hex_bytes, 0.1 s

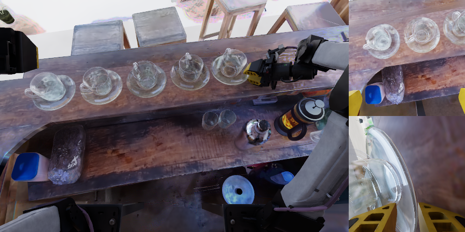R 266 545 403, -75 57 34, 51 82 -26, 20. L -295 252 214, -2 89 46, 100 2 1, 94. Camera 708, 1 92 40, 100 -1 0

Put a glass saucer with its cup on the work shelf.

7FF7FC7FE800800800E0F800800800800800800000
